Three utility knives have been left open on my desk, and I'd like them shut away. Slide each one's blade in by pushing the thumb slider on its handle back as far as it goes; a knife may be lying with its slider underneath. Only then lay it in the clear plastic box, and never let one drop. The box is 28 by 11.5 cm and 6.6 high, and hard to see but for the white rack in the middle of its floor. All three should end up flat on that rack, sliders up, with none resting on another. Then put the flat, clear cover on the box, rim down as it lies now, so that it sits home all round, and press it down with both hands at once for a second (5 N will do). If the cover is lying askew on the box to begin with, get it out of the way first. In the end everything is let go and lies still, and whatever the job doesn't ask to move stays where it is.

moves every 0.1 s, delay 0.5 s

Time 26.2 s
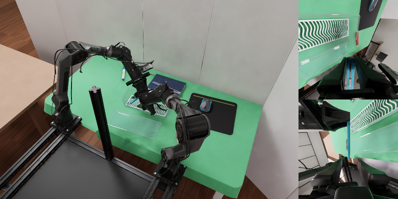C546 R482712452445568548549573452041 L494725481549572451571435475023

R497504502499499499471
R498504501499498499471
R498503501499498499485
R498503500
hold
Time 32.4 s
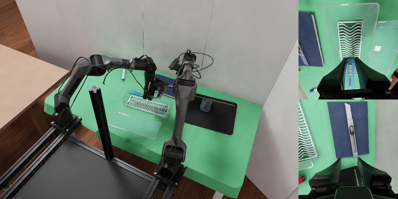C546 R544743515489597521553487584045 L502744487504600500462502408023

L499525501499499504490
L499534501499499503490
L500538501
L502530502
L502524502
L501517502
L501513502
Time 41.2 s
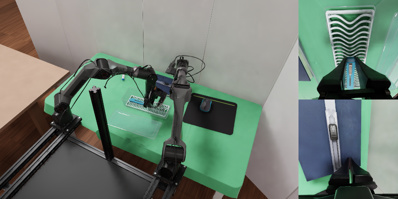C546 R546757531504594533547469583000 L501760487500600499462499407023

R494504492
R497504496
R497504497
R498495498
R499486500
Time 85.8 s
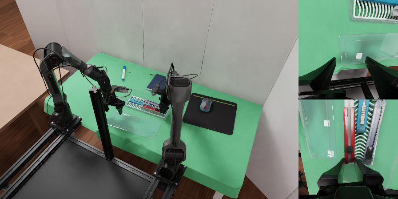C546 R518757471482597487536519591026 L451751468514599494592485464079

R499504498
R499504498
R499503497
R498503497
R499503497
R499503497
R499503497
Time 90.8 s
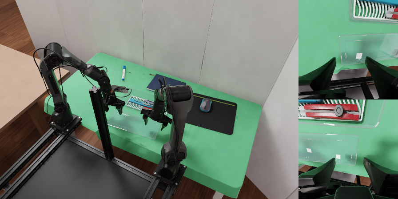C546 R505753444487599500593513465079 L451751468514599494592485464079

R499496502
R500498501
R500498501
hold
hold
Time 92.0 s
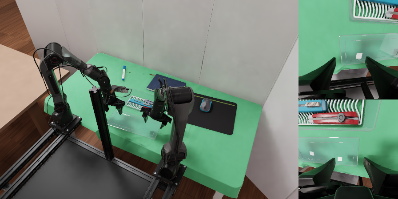C546 R504751446486599506592515464079 L451751468514599494592485464079

R497506497 L497503498
R497505497 L497502498
R496505498 L499502497
R494505500 L502502496
R492504504 L507501497
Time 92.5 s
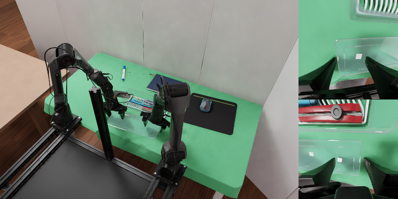C546 R504761448487599507592515464079 L453761469515599494592484464079

R490502509 L511501498
R492502508 L508501498
R493502508 L507500498
R492487507502501502500 L507485497
R492472506502500502500 L506471497
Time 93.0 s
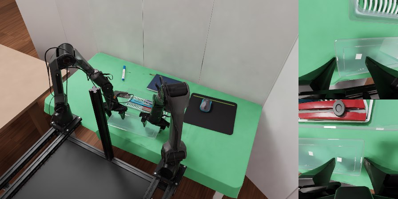C546 R503761447487599506593514465079 L454762469515599494592484464079

R492455504502500502500 L506454496
R492445504502500502500 L506443497501501497500
R495447508503501502500 L509445502501501496500
R498452513503501502500 L513450508501501496500
R506468527503502502500 L521465522501502496500
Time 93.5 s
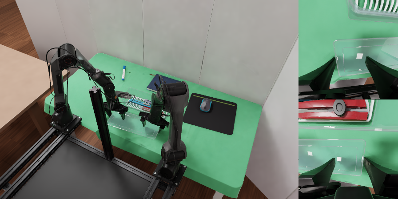C546 R502759447487599503592513464080 L453760468511599493593487465080

R513480539503502502500 L529478535502502496500
R519491548503502502500 L535488544502503496500
R521499552503502502500 L537495547501503496500
R520503551503502502500 L536498546501504496500
R519504549502501502500 L534499543501503496500
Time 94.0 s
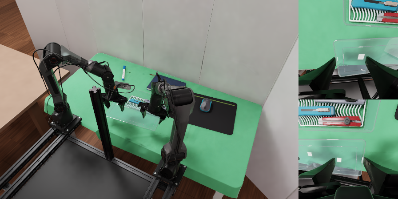C546 R503742449488599503592512463080 L454743469510599492593488464080

R515506543502501503500 L530502535500502497500
R513508538 L527503529499502497500
R505507524 L519501515499501497500
R498504513 L512498503
R493501506 L508496496
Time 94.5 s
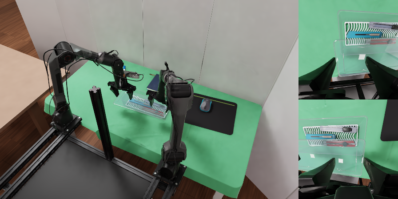C546 R513739466489599505591512459080 L466741489511599494591487461080

R492500505 L507496495
R492500505 L507496495
R493500505 L507495495
R494500504 L508495495
R495499504 L508496496
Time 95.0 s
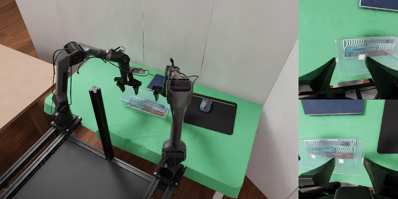C546 R519742476489599506590513459080 L472743499512599494591486460080

R495499503 L508496496
R495499503 L507497497
R496499503 L506497497
R496499503 L507497497
R495499503 L507497497
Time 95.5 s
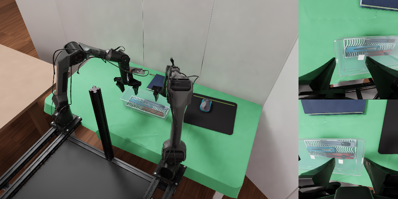C546 R519742476487599505590514459080 L472743499511599493591487460080

R495499503 L506497497
R495498503 L506497497
R496498503 L506497497
R495499503 L507497497
R495499503 L506497497
R495498503 L506497497
R497502504 L509500498500501498500
R499505504 L510503500500502499500
R498506504 L510504500
R497507504 L508505498
R496506504 L507505497
R495506504 L507505498
R496505504 L507504499501501497500
R496504504 L508503499501501497500
R499503502 L505502501501501497500
R502502500 L501502502
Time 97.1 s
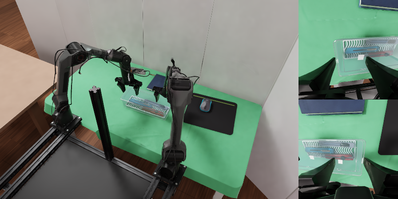C546 R520744477487599504590514459080 L473745499510599492591487460080

R502502499 L499503502
R503502499 L497503502
R503501499501501500518 L497502502501500499518
R503501499501501499518 L497501502501500499518
R505501497500500499508 L495501502501500500508
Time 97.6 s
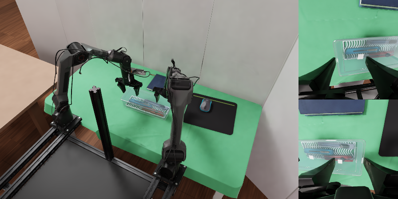C546 R521745477487599505590514459080 L473745500511599492590487459080

R508502494 L490502504
R508502494 L490502504
R508502494 L490503504
R508502494 L491503504
R507502494 L491503503
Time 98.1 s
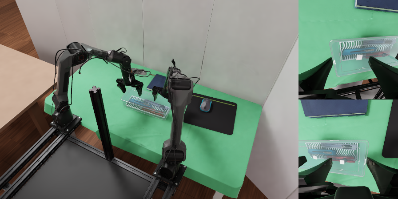C546 R519745478484598507589518458098 L475746499515599492590483459098

R506501495 L492503502
R505500497 L494502502
R504500498 L496502502
R503501498 L497501501
R501501498
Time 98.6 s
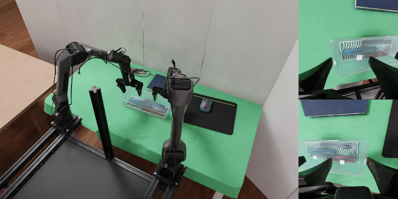C546 R519746478484598507589518458098 L475746499516598492589483459098

R501500499
hold
hold
R499503499500499499500 L497504498
R498506497499498499500 L494508496499499501500
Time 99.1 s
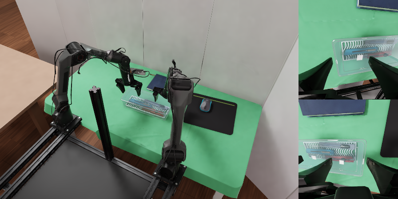C546 R520746477485599507589517458098 L473746500514599493590484459098

R498509497 L495510496
R498510497 L499509499
R498513498 L501510501
R498515498 L500513500
R498515498 L499515499
R498516497 L498517498
R498516497 L498516498
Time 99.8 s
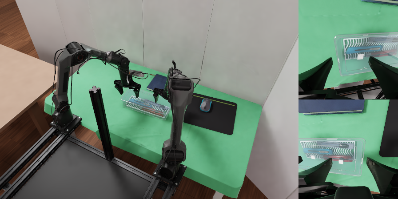C546 R521747476486599506590515459098 L471748498512599491590485459098

R498515497 L498515498
R497515497 L498515499
R497515497 L498515499
R497515497 L498515498
R498515497 L498515498
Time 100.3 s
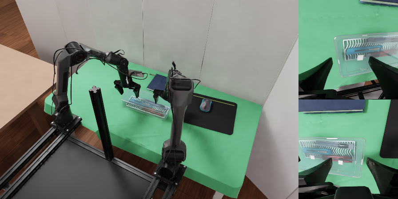C546 R521748476486599507591516461098 L471748498515599493589483457098

R498515497 L498515498
R498515497 L498515499
R497515497 L498515498
R497515497 L498515498
R498515497 L498515498
R498515497 L498515499
R497515497 L498515499
R497515497 L498515498
R498515497 L498515498
R499497497 L498497500
R500479498 L497479501
R504459496 L492460502499498502500
R509441496 L490442505
R507455498 L494456505
R504477499 L497477503
R501494500 L500493501
L501498500
R500499503 L502498501
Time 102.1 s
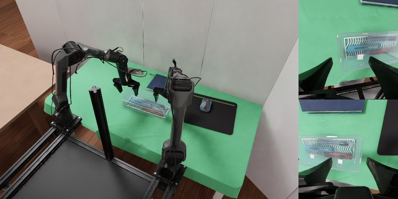C546 R522738475486599506591515462098 L469739499514599492590484458098

R500499503 L502498501
R500499502 L502498501
L502499500
L501500500
hold
hold
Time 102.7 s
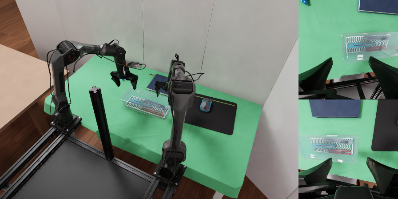C546 R523732475486599506591515461098 L468733500514599493590484459098

hold
hold
hold
hold
hold
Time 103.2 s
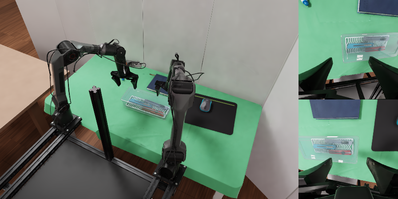C546 R523732475486599506590516460098 L469733500514599493590484460098

hold
hold
hold
hold
hold
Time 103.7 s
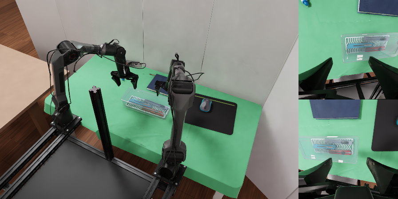C546 R523732475486599506590516460098 L469733500514599493590484460098

hold
hold
hold
hold
hold
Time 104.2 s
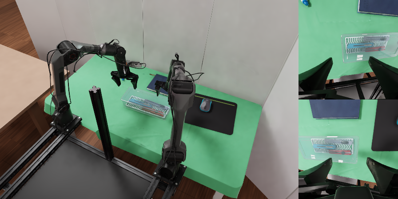C546 R523732475486599506590516460098 L469733500514599493590484460098

done
